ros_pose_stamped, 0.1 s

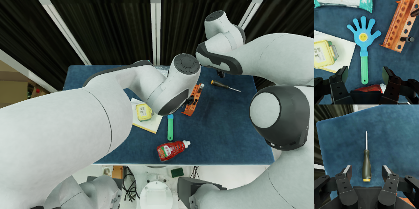R 634 -316 146, -12 -44 -89, -97 25 1, 56. L 396 -56 207, 7 -1 -100, -2 -100 1, 62. Camera 118 6 872, 38 2 -93, 7 -100 0
right_pose: {position: {x: 0.6343, y: -0.3163, z: 0.1458}, orientation: {x: 0.597, y: -0.768, z: 0.139, w: 0.188}}
right_gripper: {position: 0.0556}
left_pose: {position: {x: 0.3956, y: -0.0562, z: 0.2070}, orientation: {x: 0.999, y: -0.011, z: 0.033, w: 0.004}}
left_gripper: {position: 0.0616}

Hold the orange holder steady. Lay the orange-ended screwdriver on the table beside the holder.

right_pose: {position: {x: 0.6371, y: -0.3163, z: 0.1439}, orientation: {x: 0.597, y: -0.768, z: 0.138, w: 0.187}}
right_gripper: {position: 0.0561}
left_pose: {position: {x: 0.3956, y: -0.0562, z: 0.2070}, orientation: {x: 0.999, y: -0.010, z: 0.033, w: 0.004}}
left_gripper: {position: 0.0621}
